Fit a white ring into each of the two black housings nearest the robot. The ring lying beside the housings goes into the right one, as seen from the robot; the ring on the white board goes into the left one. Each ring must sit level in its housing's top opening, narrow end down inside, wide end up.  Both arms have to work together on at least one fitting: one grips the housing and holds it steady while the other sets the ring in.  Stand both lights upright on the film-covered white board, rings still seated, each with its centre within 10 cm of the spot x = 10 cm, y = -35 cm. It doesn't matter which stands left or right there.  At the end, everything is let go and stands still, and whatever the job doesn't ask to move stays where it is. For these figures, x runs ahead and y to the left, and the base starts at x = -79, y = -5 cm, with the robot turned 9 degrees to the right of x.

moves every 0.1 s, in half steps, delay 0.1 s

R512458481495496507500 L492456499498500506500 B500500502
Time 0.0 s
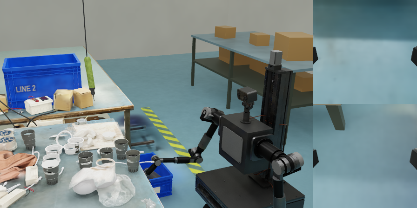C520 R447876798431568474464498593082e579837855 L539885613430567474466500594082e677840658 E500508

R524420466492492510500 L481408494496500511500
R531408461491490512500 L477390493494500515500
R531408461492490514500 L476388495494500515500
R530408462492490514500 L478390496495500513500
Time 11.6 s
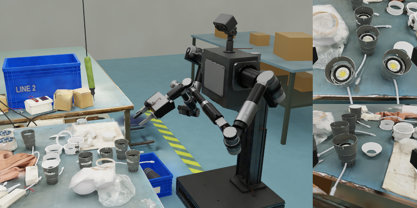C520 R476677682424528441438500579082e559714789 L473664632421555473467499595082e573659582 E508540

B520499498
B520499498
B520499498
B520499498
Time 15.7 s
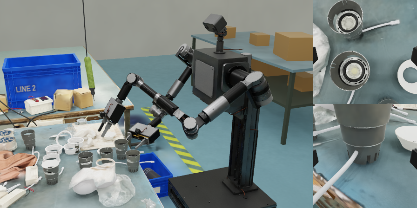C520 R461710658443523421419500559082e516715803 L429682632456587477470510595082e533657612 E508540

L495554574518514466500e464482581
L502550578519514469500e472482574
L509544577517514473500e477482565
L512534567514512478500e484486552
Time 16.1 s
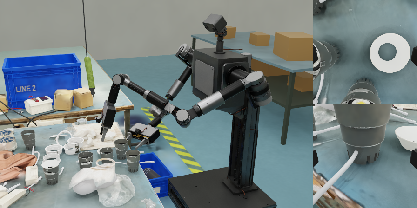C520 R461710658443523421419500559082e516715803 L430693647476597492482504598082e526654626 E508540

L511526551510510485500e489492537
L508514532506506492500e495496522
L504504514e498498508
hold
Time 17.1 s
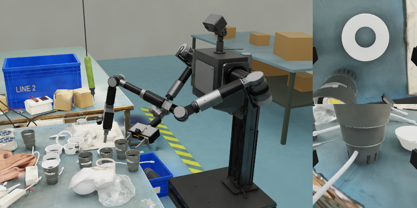C520 R461710658443523421419500559082e516715803 L431701653482598497487500599082e525655634 E508540

L506544506e507530513
L503512504
hold
hold
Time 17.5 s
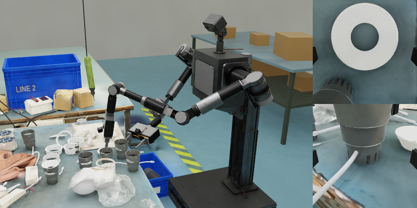C520 R461710658443523421419500559082e515714803 L432708654483599498486500599082e527661636 E508540

hold
R494500490 L498506499
R486498479 L494514499
R484496475 L494516499
R485496476 L496516500
R485498476499500497500 L494518499e498488487
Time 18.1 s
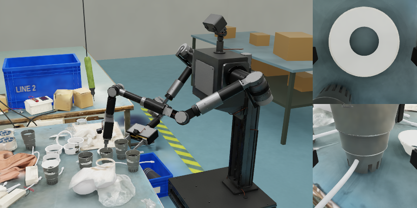C520 R458710653443522421419499559082e514712799 L430710654483598498486500599082e527660636 E508540

R486496475 L494518499e496486486
R486496479 L497512494
R488498480e479482484 L497510496
R484498478e477480483 L498510499
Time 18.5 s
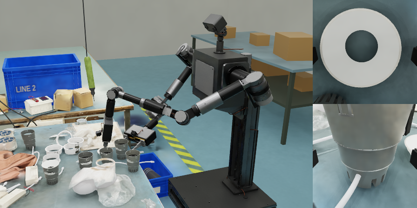C520 R456709649443523421419501559082e512710795 L429713654483599498487499599082e526659635 E508540

R483498477 L498512499
R484498478 L498512499
R490498485 L500508500e498490490
R495498493 Le498488487
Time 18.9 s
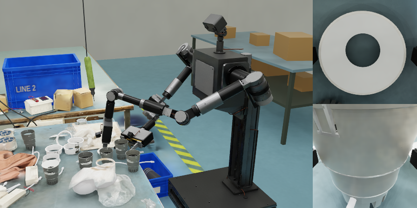C520 R452709645443523421419501559082e509706792 L429716655483599499487499599082e526659635 E508540

R497498496500500500467 L500500496498500499481
R499498497500500500467e487492500 L499498497500500500481
R500498500500500500488e488494501 L500498500500500500491
R500498500500500500490 L500500500500500500491
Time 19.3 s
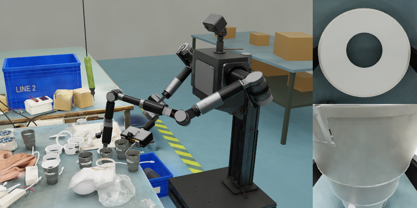C520 R452709644443523421419501559060e508705791 L429716654483599498487500599074e526658633 E508540

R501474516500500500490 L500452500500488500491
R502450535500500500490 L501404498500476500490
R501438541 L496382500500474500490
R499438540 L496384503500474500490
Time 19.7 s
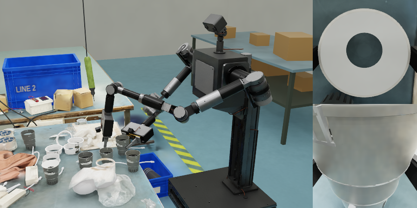C520 R453702649443524421419501559060e505705795 L429701653484599495473500596069e524652634 E508540

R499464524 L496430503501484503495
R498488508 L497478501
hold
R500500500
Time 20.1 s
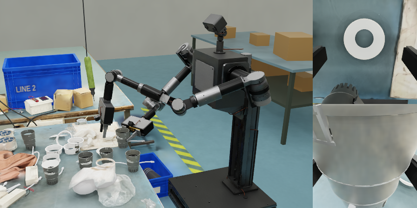C520 R453697652443524421419501559060e503705797 L428691654483598495467499594066e523647636 E508540

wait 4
L502532501500502500500e504526505
L505592503500506500500e515572510
L512606504501508498500e520582513
L511558506e511544508
